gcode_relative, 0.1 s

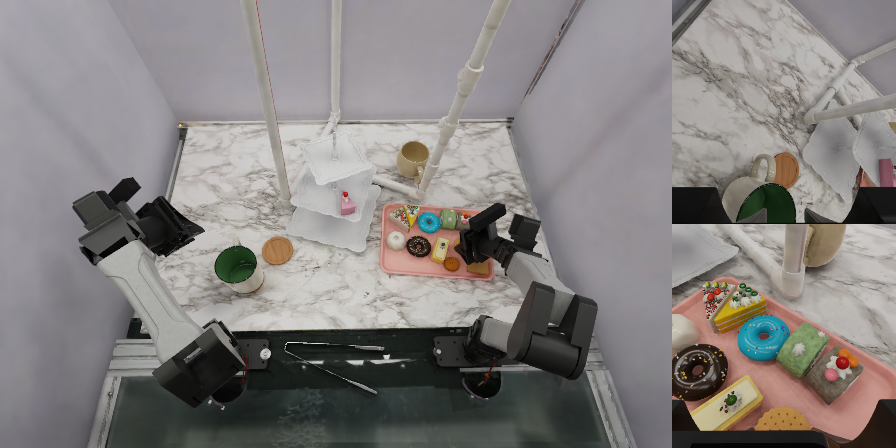R 274 -320 39, 68 40 -62, 52 -86 1, 47. L 210 344 243, 68 -23 -69, 31 -77 56, 32. Camera -167 42 961, 49 -1 -87, -1 -100 0

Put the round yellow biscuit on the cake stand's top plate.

T1 G91 G1 X-1.1 Y10.3 Z15.5 A0.3 B0.2 C-2.0 S40.5
T2 G91 G1 X0.0 Y0.0 Z0.0 A0.0 B0.0 C0.0 S32.3
